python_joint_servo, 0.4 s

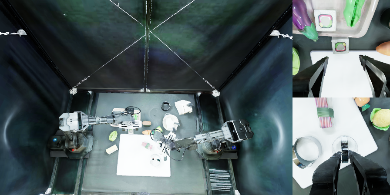R joints 9 -7 34 -17 47 49, -15 -119 104, 17 31 -94, 88 -48 0, 12. L joints 15 13 15 1 62 -79, 93 97 66, 0 0 -100, 5 -100 0, 54. Camera -211 12 1240, 43 -2 -90, 1 -100 2
right.servo_j([0.149, -0.114, 0.588, -0.295, 0.819, 0.851])
right.gripper.move(0.012)
left.servo_j([0.261, 0.225, 0.270, 0.016, 1.074, -1.380])
left.gripper.move(0.054)

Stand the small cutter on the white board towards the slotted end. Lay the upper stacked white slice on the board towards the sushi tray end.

right.gripper.move(0.000)
left.servo_j([0.272, 0.244, 0.288, 0.016, 1.053, -1.380])
